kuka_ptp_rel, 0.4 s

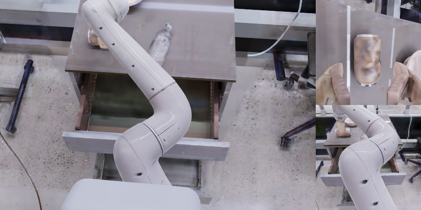R joints 39 40 6 30 -12 84 -55, 782 189 88, 42 20 -88, 90 5 44, 91. Camera -53 -69 1121, 48 4 -88, 9 -100 0

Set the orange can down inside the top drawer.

PTP_REL {A1 -1.05, A2 3.42, A3 0.25, A4 -0.50, A5 -0.32, A6 -3.61, A7 -0.26}
GRIP(92.2)
